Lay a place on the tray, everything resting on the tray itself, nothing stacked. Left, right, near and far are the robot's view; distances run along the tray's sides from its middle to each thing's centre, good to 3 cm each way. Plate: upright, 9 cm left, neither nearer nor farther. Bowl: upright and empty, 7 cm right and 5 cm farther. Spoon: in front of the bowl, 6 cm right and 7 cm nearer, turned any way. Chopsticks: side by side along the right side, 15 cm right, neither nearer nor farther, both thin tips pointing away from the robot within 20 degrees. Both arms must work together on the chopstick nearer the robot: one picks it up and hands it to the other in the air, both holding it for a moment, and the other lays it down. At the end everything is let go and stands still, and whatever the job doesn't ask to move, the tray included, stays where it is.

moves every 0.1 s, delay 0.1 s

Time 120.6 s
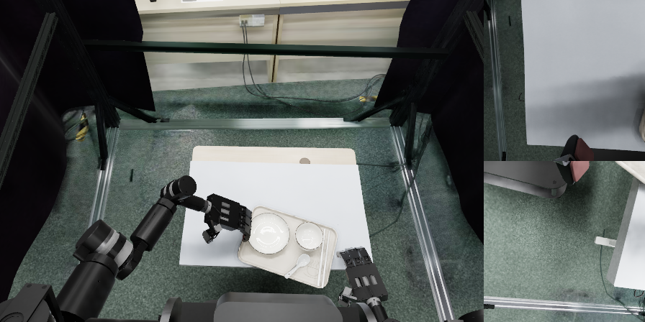C561 R600871309429564528565546560117e635775200 L471857362509561421458430442117e410764313

R520461494501500500500 L480464501
R513475496 L485480501
R512476495 L484476502
R517462495e560480505 L476458501
R511477496e537487505 L483476502
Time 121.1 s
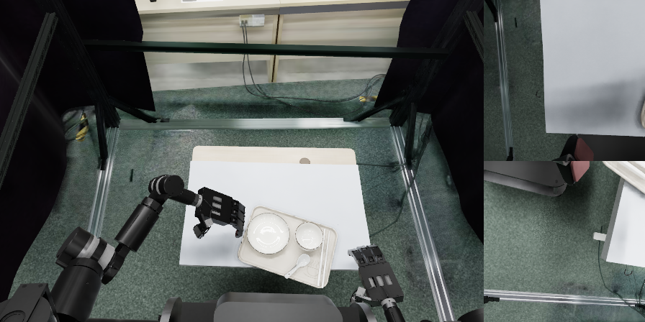C561 R607854306429564529565546560117e646769194 L463841362509560421458430442117e398767311

R503495499 L496496502
hold
hold
hold
hold
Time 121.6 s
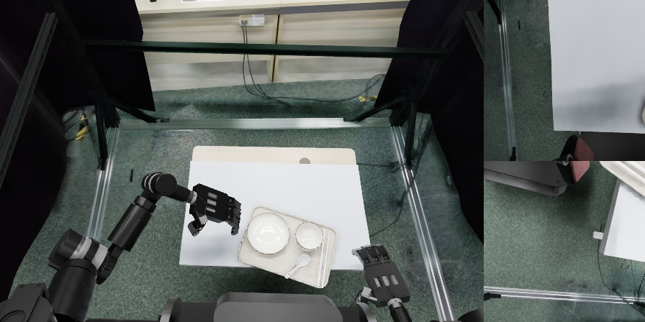C561 R609851305429564528565546561117e655766195 L460837363509561421458430442117e394767311

hold
hold
hold
hold
hold
